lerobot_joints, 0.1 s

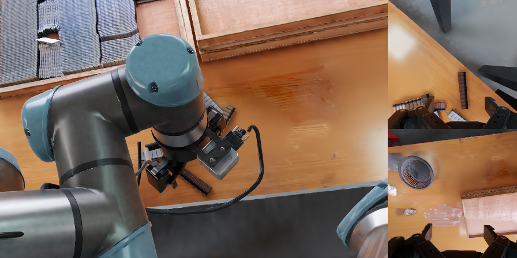R joints 46 -127 112 -96 -70 -41, 374 -361 412, 48 1 -88, -2 100 0, 88. L joints 21 -102 145 -133 -90 -117, 230 78 46, 0 1 -100, -75 67 1, 88. Camera 7 5 713, 39 10 -91, 4 -100 -9
{"right_j1.pos": 45.9, "right_j2.pos": -127.3, "right_j3.pos": 111.5, "right_j4.pos": -95.6, "right_j5.pos": -70.4, "right_j6.pos": -41.3, "right_grip.pos": 100, "left_j1.pos": 20.5, "left_j2.pos": -102.1, "left_j3.pos": 144.8, "left_j4.pos": -132.6, "left_j5.pos": -89.9, "left_j6.pos": -117.4, "left_grip.pos": 100}

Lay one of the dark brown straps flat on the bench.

{"right_j1.pos": 45.9, "right_j2.pos": -127.3, "right_j3.pos": 111.5, "right_j4.pos": -95.6, "right_j5.pos": -70.4, "right_j6.pos": -41.3, "right_grip.pos": 100, "left_j1.pos": 17.9, "left_j2.pos": -103.1, "left_j3.pos": 147.3, "left_j4.pos": -134.3, "left_j5.pos": -90.0, "left_j6.pos": -126.1, "left_grip.pos": 100}
